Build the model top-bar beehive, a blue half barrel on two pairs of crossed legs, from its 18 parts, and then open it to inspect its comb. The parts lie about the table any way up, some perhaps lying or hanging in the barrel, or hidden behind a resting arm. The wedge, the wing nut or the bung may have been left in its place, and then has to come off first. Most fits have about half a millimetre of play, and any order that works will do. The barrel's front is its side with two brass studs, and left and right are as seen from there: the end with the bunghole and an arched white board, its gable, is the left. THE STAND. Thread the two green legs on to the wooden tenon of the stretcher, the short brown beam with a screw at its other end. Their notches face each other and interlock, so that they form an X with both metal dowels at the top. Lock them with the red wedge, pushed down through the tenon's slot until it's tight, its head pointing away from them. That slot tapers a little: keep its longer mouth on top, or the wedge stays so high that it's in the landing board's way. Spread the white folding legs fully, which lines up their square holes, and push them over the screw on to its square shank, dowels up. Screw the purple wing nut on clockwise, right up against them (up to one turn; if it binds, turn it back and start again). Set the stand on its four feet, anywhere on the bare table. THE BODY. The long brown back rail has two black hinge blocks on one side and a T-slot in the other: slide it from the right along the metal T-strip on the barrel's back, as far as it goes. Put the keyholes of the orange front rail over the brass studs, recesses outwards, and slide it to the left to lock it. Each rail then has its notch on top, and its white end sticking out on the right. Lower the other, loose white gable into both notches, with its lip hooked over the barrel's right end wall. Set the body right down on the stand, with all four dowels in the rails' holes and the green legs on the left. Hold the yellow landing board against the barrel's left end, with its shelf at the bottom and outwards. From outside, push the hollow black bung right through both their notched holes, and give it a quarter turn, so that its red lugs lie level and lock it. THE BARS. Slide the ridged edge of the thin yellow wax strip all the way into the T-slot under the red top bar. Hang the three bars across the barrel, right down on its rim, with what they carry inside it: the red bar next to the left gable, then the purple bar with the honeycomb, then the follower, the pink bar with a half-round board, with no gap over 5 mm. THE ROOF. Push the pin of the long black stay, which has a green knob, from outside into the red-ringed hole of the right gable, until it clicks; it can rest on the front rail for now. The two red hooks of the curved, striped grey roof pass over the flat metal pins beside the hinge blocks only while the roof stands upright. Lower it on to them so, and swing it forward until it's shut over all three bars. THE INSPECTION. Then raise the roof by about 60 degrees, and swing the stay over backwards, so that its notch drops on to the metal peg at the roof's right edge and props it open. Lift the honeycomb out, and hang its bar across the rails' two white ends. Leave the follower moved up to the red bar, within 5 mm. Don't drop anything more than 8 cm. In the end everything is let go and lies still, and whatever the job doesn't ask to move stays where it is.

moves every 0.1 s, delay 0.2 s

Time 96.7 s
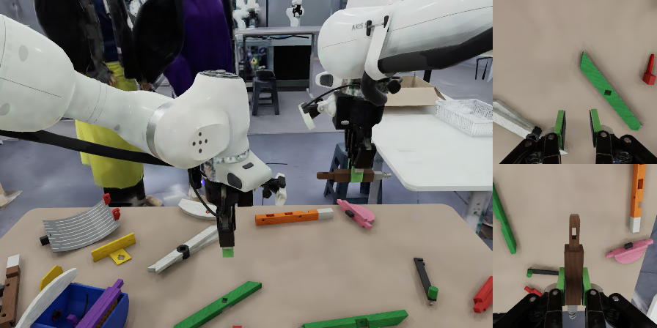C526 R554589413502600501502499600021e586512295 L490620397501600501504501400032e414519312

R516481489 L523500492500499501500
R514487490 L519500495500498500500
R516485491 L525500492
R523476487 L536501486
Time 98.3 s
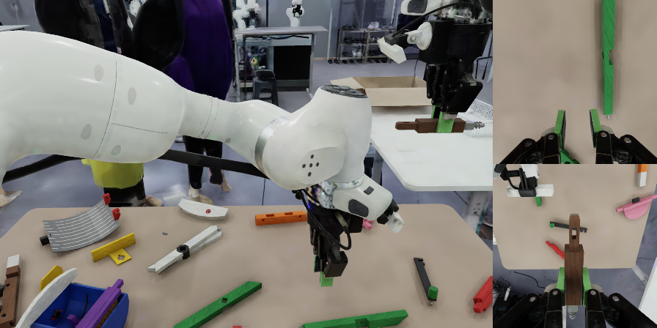C526 R583557398502600501503499600021e604509280 L534622380500600502510502400032e436534319

R515482490 L524504492
R504497496 L520504496500498500500
R497504501 L523505493
R498502501 L530508488
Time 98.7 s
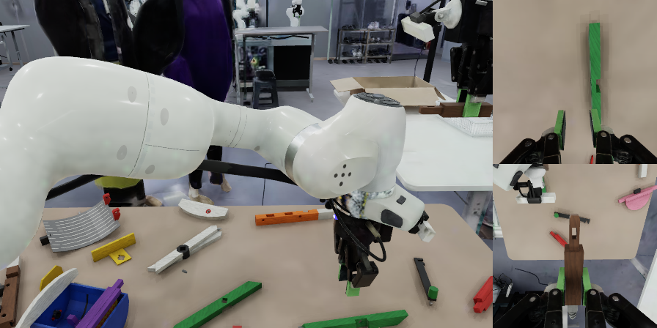C526 R590550395502600501503499600021e606509279 L545624376501600502512502401032e443541319

L523507492
L514504498500499500500
L511506498
L511508496
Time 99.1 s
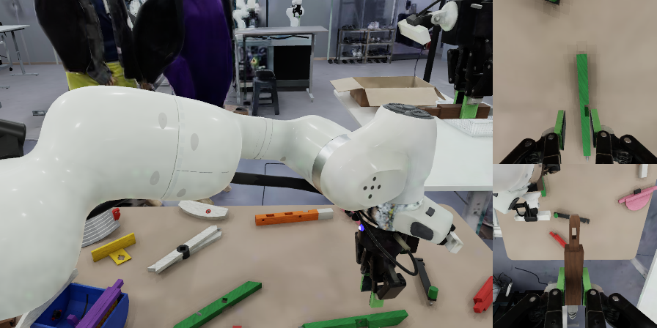C526 R589550395502600501503499600021e605509279 L555628372500600502512502401032e449548319

L509507497
L506503500
L505503500499499500500
L506504498
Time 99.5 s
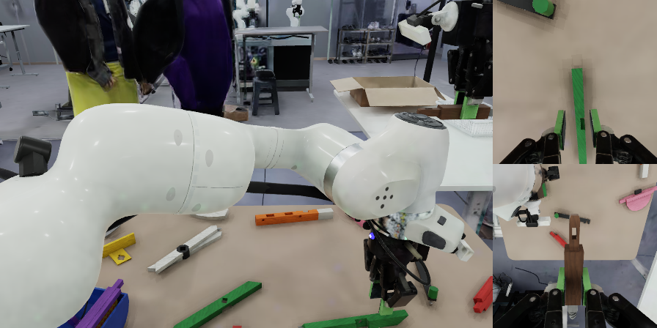C526 R589550395502600501502499600021e605509279 L559631371500600502512502401032e452553319

L506504498
L506503498
L503501500
hold
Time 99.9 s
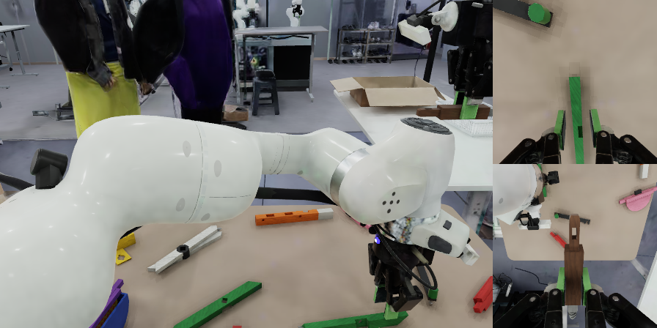C526 R589551395502600501502499600021e605509279 L561633370500600501513501401032e454555319

hold
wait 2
L499506500
L499512501
L500512501
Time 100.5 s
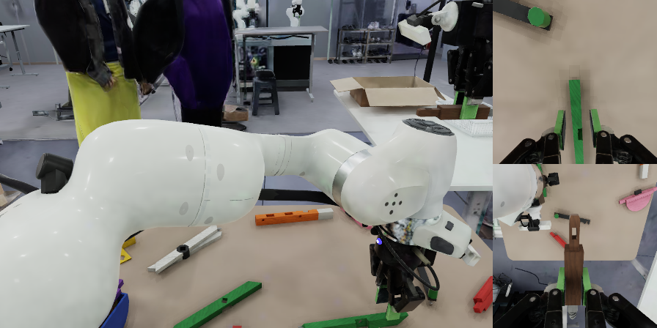C526 R589551395502600501502499600021e605509279 L561633370500600501513501401032e454557319

L501509501
L500507500
L500508500
L500506501
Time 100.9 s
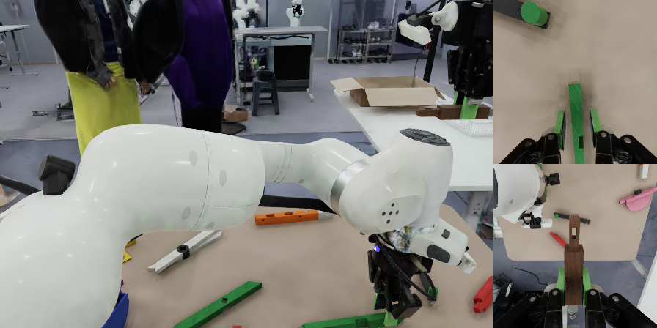C526 R589551395502600501502499600021e605509279 L561638370500600501513501401032e454557319

L501505501
L500506501
L501509500
L501507500
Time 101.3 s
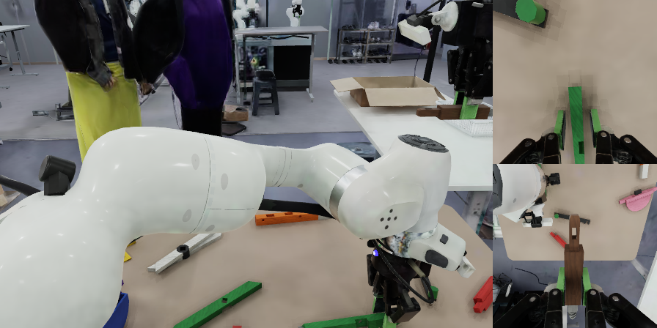C526 R589551395502600501502499600021e605509279 L561640370500600501513501401032e454558320

L501503500
hold
L500500501501499499468
L500500501501499499468
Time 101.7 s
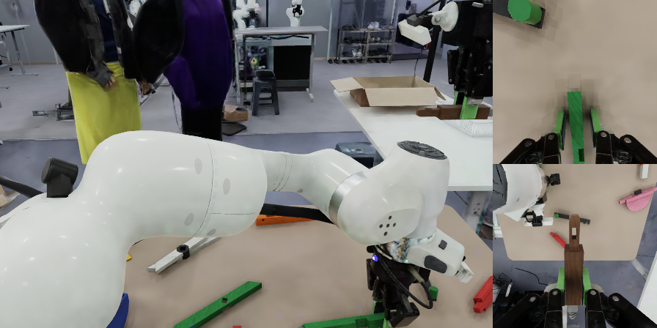C526 R589551395502600501502499600021e605509279 L561642370500600501513501401032e455558320

L499500500500500500471
L500500500500500500480
L500500500500500500486
L501500500500500500486
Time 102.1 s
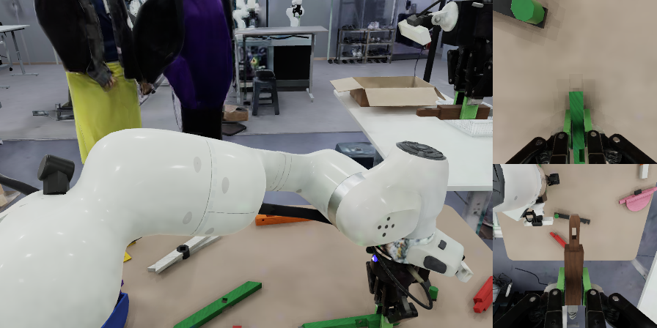C526 R589551395502600501502499600021e605509279 L561642370501600502514502401014e454557320

L500500500500500500486
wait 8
L499486500500502500490
L497472501500504501490
L491465503502511503490
L486471504503517504490
L484477504503518504490
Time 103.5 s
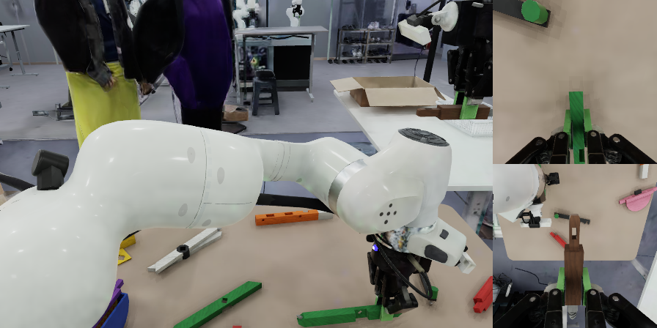C526 R589551395502600501502499600021e605509279 L559632371499600503505503400014e453554319

L483476504503517504490
L481474506503517505490
L481476505503518505490
L480478505503518504490
